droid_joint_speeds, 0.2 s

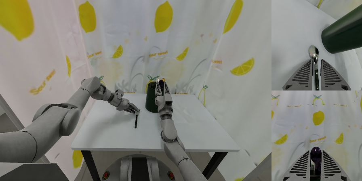R joints -80 3 -9 -70 -8 39 -13, 437 -150 257, 91 -1 41, -1 -100 -1, 35. L joints 38 11 13 -52 -36 75 -21, 407 25 35, 28 -65 -70, -20 -76 62, 27. Base. Camera -238 25 591, 86 0 -50, 0 -100 0

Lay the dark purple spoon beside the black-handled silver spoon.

[-0.17, 0.02, -0.01, -0.52, -0.01, -0.35, 0.04, 0.79, -0.11, 0.08, -0.11, 0.01, 0.05, 0.02, 0.14, 0.76, 0.000, 0.000, 0.00]
